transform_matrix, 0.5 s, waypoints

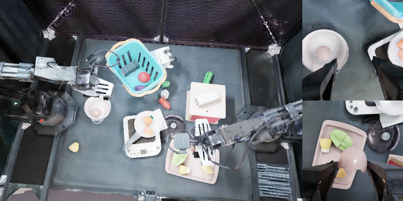R -119 -141 151, -1 23 -97, 99 14 2, 44. L 43 212 165, 13 -23 -96, -17 -96 20, 53. Camera -234 21 923, 34 1 -94, 7 -100 2
right matrix: -0.137 0.990 -0.010 -0.119 0.963 0.136 0.235 -0.141 0.234 0.023 -0.972 0.151; gripper: 0.044
left matrix: 0.977 -0.167 0.133 0.043 -0.134 -0.965 -0.227 0.212 0.167 0.204 -0.965 0.165; gripper: 0.053

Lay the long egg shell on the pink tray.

right matrix: -0.160 0.987 0.007 -0.153 0.986 0.160 0.038 -0.172 0.036 0.013 -0.999 0.094; gripper: 0.000
left matrix: 0.969 -0.246 0.031 0.028 -0.245 -0.969 -0.037 0.263 0.039 0.029 -0.999 0.128; gripper: 0.052
